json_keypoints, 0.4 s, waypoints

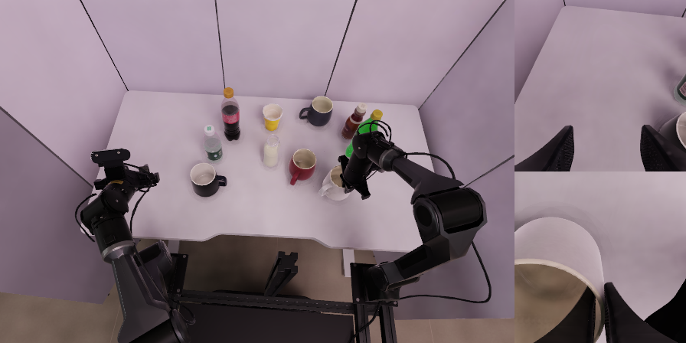R 254 -230 111, -10 -4 -99, -93 -36 11, 5. L 210 367 243, 73 15 -66, 19 -98 -1, 49. Camera -125 46 925, 46 0 -89, 5 -100 2
{"right": {"points": [266.8, -224.8, 230.4, 265.9, -225.6, 109.8, 242.9, -234.5, 112.6]}, "left": {"points": [122.1, 349.1, 322.7, 216.7, 332.8, 242.9, 203.5, 400.8, 243.3]}}

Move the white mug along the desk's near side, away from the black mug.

{"right": {"points": [278.0, -250.9, 244.1, 276.9, -253.9, 123.7, 262.6, -267.6, 125.9]}, "left": {"points": [122.1, 349.1, 322.6, 216.7, 332.3, 242.6, 203.4, 401.1, 243.0]}}
